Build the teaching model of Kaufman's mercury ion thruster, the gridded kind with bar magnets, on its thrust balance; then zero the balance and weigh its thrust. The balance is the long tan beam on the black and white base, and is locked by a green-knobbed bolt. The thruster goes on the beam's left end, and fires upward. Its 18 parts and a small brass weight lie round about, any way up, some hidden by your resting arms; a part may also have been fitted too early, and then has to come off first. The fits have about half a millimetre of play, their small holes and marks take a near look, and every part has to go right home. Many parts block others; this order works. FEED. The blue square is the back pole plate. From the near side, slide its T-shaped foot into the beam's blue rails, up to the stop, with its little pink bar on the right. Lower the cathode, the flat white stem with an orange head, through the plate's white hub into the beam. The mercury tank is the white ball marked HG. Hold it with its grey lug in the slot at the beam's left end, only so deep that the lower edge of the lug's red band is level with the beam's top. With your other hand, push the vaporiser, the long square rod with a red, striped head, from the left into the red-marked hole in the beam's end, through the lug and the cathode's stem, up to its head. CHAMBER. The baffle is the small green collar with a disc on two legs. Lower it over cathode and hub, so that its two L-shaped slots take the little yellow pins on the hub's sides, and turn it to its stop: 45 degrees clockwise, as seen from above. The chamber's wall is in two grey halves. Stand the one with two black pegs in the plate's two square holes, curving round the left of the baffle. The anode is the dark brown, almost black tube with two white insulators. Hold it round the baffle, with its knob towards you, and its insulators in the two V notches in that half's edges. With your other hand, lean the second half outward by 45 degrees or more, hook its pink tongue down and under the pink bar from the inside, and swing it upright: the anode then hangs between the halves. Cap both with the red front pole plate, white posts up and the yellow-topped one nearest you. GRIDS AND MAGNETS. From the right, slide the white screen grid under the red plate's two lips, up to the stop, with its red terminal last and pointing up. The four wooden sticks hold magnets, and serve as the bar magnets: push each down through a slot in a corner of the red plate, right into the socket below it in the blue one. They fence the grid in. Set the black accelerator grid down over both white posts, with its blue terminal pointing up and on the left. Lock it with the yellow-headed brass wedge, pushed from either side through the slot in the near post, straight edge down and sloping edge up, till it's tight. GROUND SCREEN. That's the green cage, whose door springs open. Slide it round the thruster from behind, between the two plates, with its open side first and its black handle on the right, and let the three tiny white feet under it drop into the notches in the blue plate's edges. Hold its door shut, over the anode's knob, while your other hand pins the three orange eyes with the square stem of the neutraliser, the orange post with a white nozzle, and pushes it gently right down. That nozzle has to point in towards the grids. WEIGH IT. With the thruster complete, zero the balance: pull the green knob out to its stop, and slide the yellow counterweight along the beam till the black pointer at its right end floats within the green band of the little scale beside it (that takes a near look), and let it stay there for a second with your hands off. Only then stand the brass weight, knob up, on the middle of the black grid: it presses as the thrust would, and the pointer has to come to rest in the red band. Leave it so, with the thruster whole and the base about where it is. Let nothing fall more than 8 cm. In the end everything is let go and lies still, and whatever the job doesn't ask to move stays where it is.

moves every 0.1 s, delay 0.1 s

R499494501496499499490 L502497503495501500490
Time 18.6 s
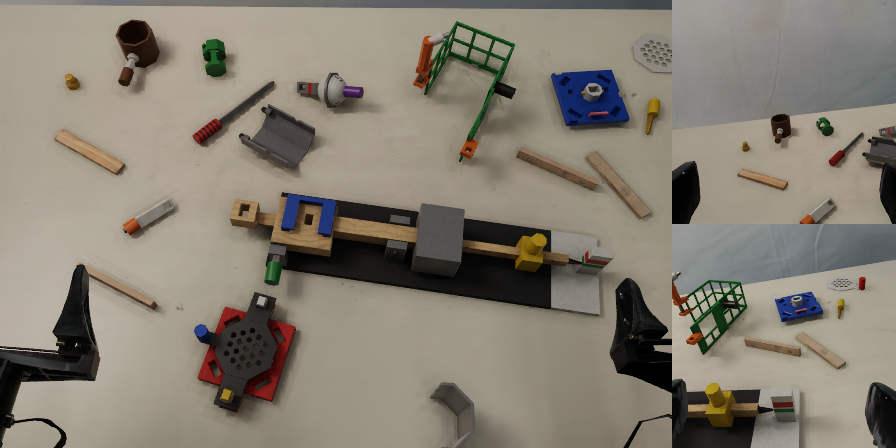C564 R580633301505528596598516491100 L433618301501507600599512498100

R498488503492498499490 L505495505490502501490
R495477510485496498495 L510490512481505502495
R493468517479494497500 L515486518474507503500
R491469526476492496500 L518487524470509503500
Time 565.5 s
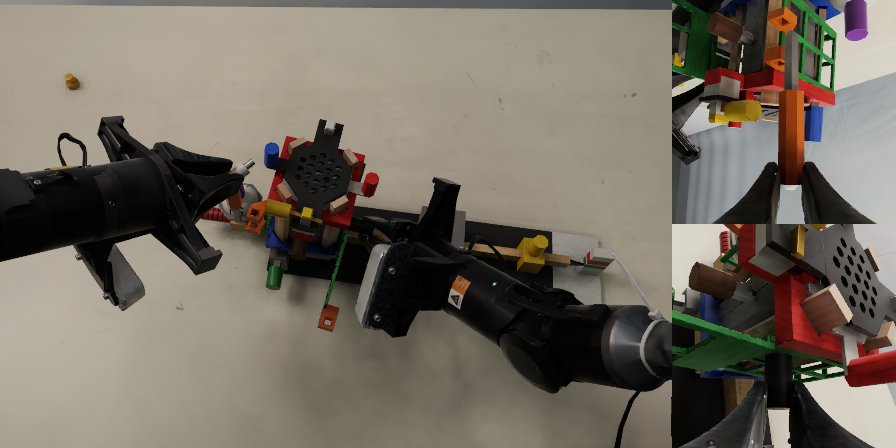C564 R509646324440544567531436570015 L477621323568554549441501581013

R508512485478525522490 L505501502
R507514486477527523490 L503501501
R505516486475529525490 L503500500
R503519486473529526490 L503500500
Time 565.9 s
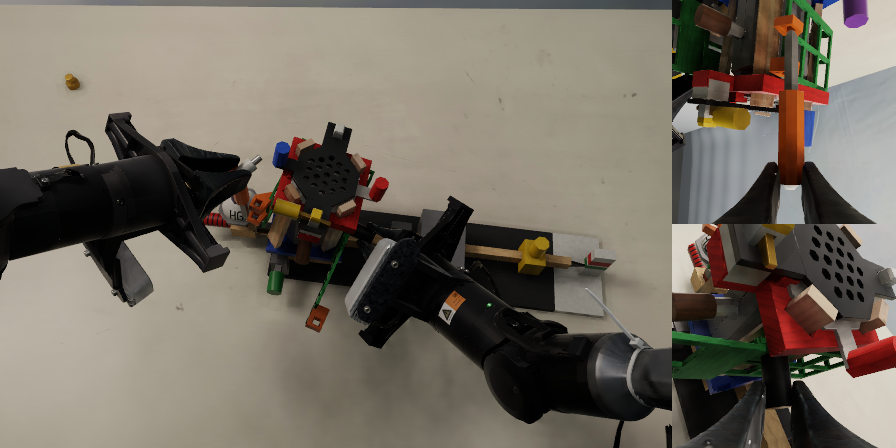C564 R509646321447543573556452568017 L478621323568553550441500580013

R502522485472529525484 L503500500
R499525484472527525483 L503500500
R493525485475523521482 L502500500
R488525486477518518482 L502500499
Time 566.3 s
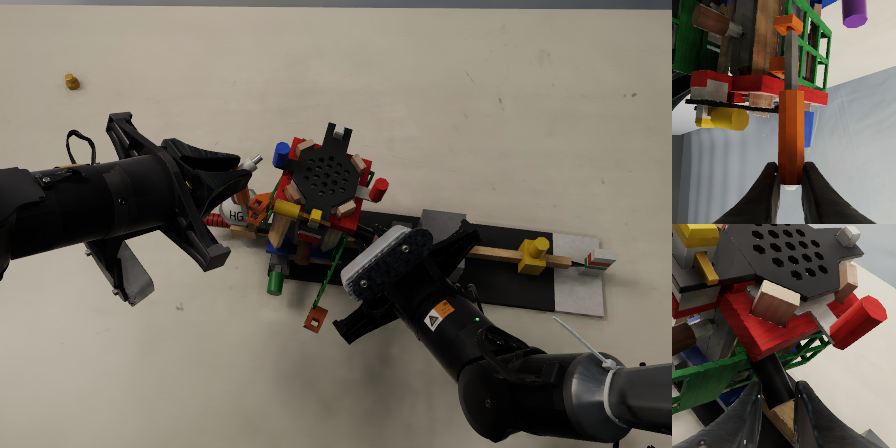C564 R509646320458543580580476555020 L478621324568553551440499580013

R483525488480513513490 L503499498
R478525489482509511490 L503499498
R475525491483505509490 L503499497
R472524493485503509490 L503499497
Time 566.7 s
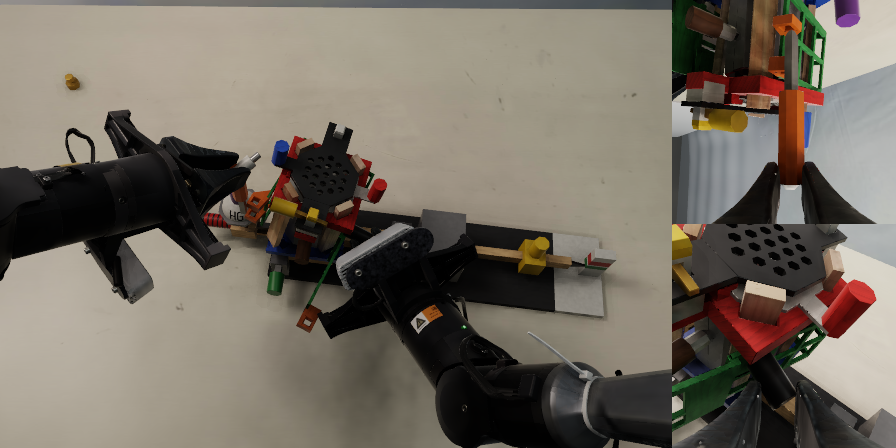C564 R508647320464545582588486546021 L477621325567553552440498580013

R470524494485501508490 L504499496499502498490
R467523495486500508490 L505499495499502498490
R465523497486500507490 L504499495
R500500500500500500490 L500500500500500500490
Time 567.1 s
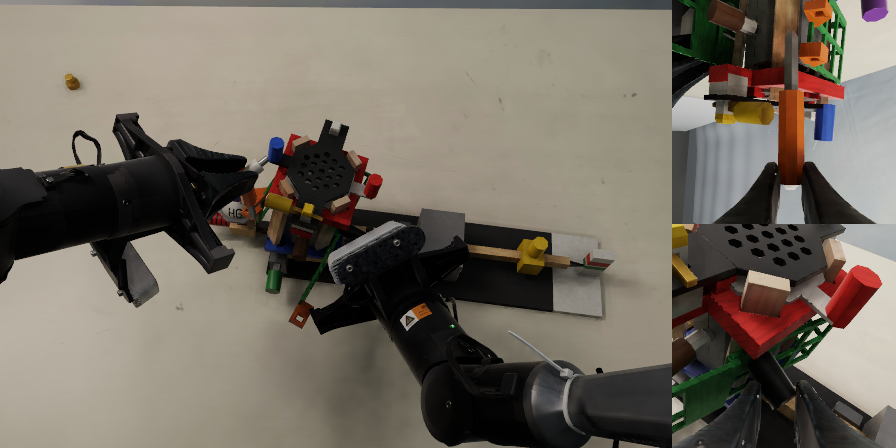C564 R507648321466545583589487543021 L480620323570552549442501582013

R500500500 L500500500500500500490
R498502499498501502490
R498502499498501502490
R498502499498501502490 L497501503
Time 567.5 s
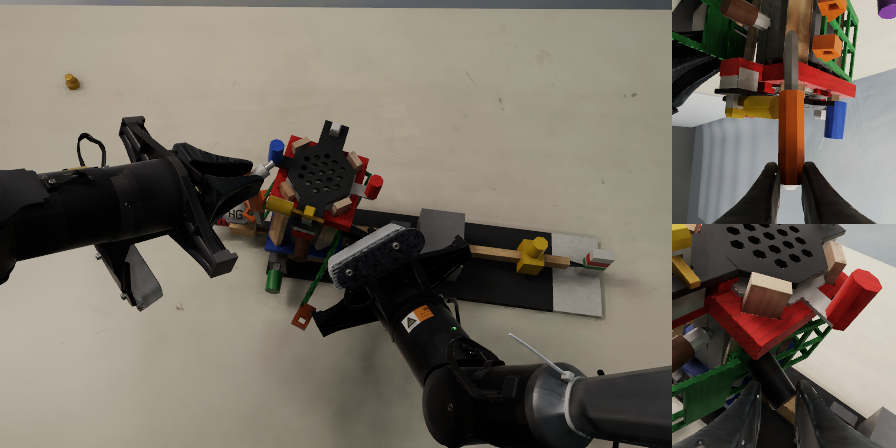C564 R508647320466545583588484544021 L481620322572551547444503583013

R499501500 L497501503
R500500500500500501490 L497501503
L497501503
L497501503
L498501502
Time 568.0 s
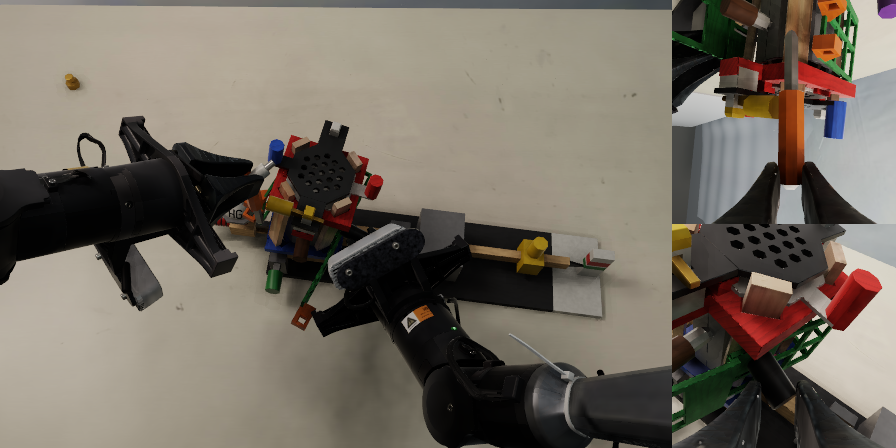C564 R508647320466545583588484544021 L481620322572551547443503582013

L498500501
hold
hold
hold
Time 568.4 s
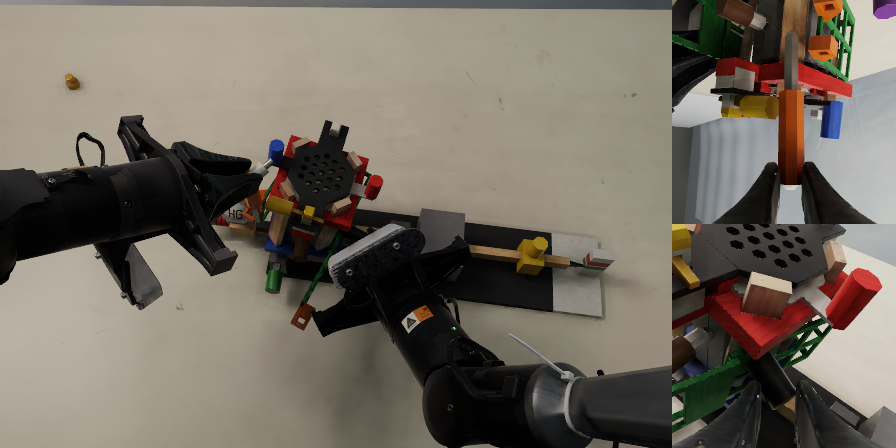C564 R508647320466545583588485544021 L481620322571552548443503582013

L496500500501499501490
L493500500
L490500496
L488499492
